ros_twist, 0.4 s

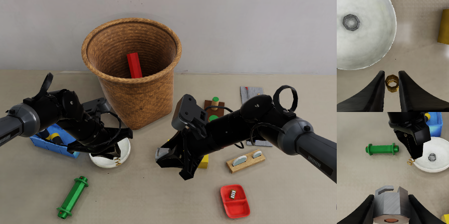R 294 -14 188, -1 78 -62, 95 -18 -24, 33. L 352 118 95, 9 -34 -94, 7 -94 35, 14. Camera -15 -27 723, 63 1 -78, 2 -100 0

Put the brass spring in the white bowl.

right_twist: {linear: {x: 0.000, y: 0.000, z: 0.000}, angular: {x: 0.00, y: 0.00, z: 0.00}}
right_gripper: {position: 0.000}
left_twist: {linear: {x: 0.081, y: 0.054, z: -0.051}, angular: {x: 0.56, y: -0.38, z: -0.72}}
left_gripper: {position: 0.008}
